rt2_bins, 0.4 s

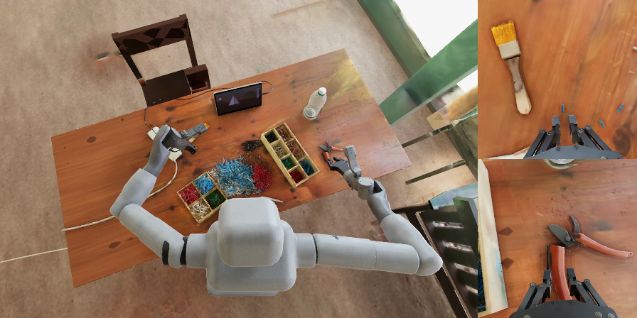R 409 -435 65, 71 20 -67, 28 -96 1, 22. L 483 253 46, 20 -24 -95, -79 -62 -1, 13. Camera 17 36 1271, 31 -1 -95, -1 -100 0

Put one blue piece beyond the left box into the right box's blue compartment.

0 128 128 127 129 128 128 175 130 127 123 128 128 128 213
